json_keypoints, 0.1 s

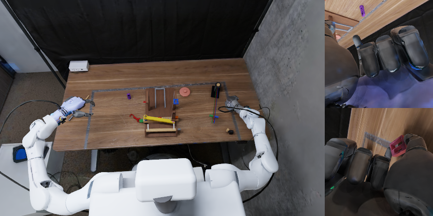R 609 -543 37, 63 -60 -50, -69 -73 0, 30, tips -61 -147 236, -59 -186 237, -27 -148 136, -6 -149 133, 15 -156 127. L 463 397 271, 18 -38 -91, 96 -14 25, 36, tips -56 149 230, -55 195 230, -23 156 128, -5 159 123, 14 165 116. Camera -113 17 1304, 48 -2 -87, -4 -100 0
{"right": {"points": [533.4, -471.3, 96.6, 626.4, -524.5, 37.0, 592.0, -561.0, 37.1], "thumb": [-61.0, -146.5, 236.1], "index": [-58.9, -185.8, 236.6], "middle": [-27.1, -148.3, 136.4], "ring": [-5.8, -149.4, 133.4], "little": [15.1, -155.8, 127.4]}, "left": {"points": [441.2, 443.2, 380.2, 490.3, 393.6, 278.6, 436.4, 401.3, 264.3], "thumb": [-56.0, 149.1, 229.6], "index": [-55.1, 194.7, 229.8], "middle": [-22.9, 156.3, 128.2], "ring": [-4.6, 158.9, 123.4], "little": [13.6, 165.1, 116.2]}}

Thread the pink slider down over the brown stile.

{"right": {"points": [518.1, -442.4, 131.5, 600.2, -502.7, 67.3, 587.0, -517.7, 67.7], "middle": [-27.1, -148.2, 136.5]}, "left": {"points": [441.3, 443.2, 380.4, 491.8, 393.4, 279.1, 435.0, 401.5, 264.2], "thumb": [-56.0, 149.4, 229.5], "index": [-54.8, 193.8, 229.6], "ring": [-4.5, 158.7, 123.6]}}
